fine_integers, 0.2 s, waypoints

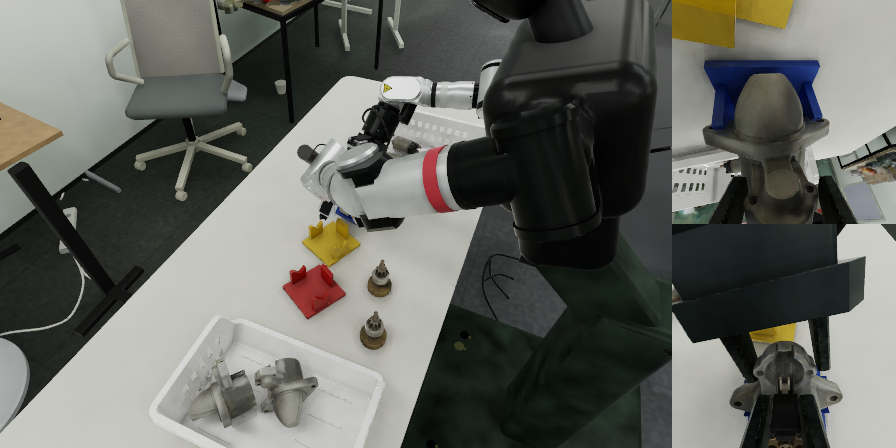R 401 -159 132, 14 67 -73, 98 -20 0, 20. L 409 -116 127, 7 -66 -75, 99 -7 16, 52. Camera 41 691 913, 31 -61 -73, -89 -45 0
40086,-15923,13214,-19811,-16181,-7857,1994,40864,-11619,12676,18734,16491,-5419,5169

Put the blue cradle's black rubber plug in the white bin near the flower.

39982,-16421,13896,-19817,-16183,-7856,1338,40882,-11606,12686,18735,16488,-5416,1038
